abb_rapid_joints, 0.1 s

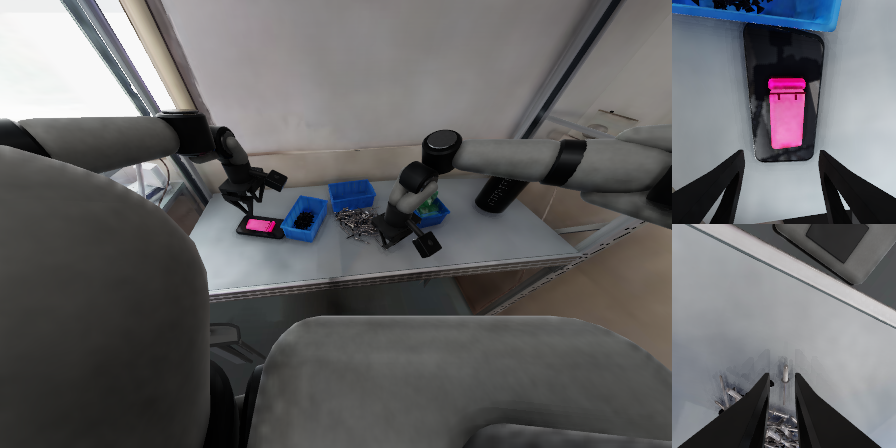R joints -68 47 -68 -111 -39 -65 -67, 376 -81 33, 0 -1 -100, -52 86 -1, 18. L joints -65 76 -60 -114 -3 18 -78, 463 290 90, 1 0 -100, -99 16 0, 54. Torso joints 529. Base. Camera 65 61 430, 69 0 -72, 0 -100 0
T_ROB_R: MoveAbsJ [-67.5,47.2,-68.0,-110.9,-38.8,-65.3,-66.6], vmax, fine, tool0;
T_ROB_R: g_MoveTo 18.1;
T_ROB_L: MoveAbsJ [-65.1,76.0,-59.6,-113.8,-3.2,18.0,-78.4], vmax, fine, tool0;
T_ROB_L: g_MoveTo 53.9;
Set_torso [529.3];
Set_base [0.0,0.0,0.0];

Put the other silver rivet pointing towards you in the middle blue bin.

T_ROB_R: MoveAbsJ [-66.9,47.2,-68.0,-111.4,-39.1,-62.0,-66.6], vmax, fine, tool0;
T_ROB_R: g_MoveTo 19.8;
T_ROB_L: g_MoveTo 55.1;
Set_base [-0.2,0.0,0.0];
